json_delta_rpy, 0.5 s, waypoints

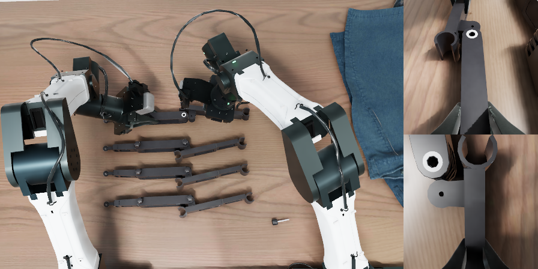R 409 10 24, 5 32 -95, 99 -15 0, 11. L 394 150 25, 2 -81 -59, -100 -2 0, 19. Camera 30 19 907, 34 1 -94, -2 -100 -2

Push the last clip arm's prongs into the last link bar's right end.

{"right": {"position": {"x": 1.2, "y": 1.7, "z": 5.2}, "rotation": {"roll": 0.0, "pitch": 0.1, "yaw": 0.1}, "grip": 0.00}, "left": {"position": {"x": -1.6, "y": -1.4, "z": 0.6}, "rotation": {"roll": -0.3, "pitch": 0.2, "yaw": -0.2}, "grip": 0.13}}
